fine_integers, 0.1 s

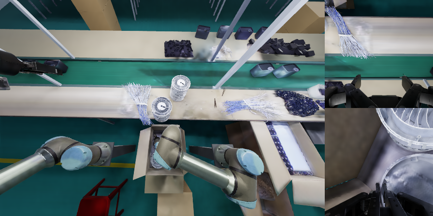R 144 80 -324, 32 16 -93, -82 -44 -36, 8. L 377 520 534, 48 0 -88, 0 100 0, 88. Camera 83 4 869, 36 0 -93, 2 -100 0
14420,8016,-32392,-24176,14462,-2795,802,37677,51981,53387,43,26368,-35,8757

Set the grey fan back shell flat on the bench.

14314,8251,-28167,-24306,14548,-2596,24,37678,51984,53393,42,26367,-34,8760
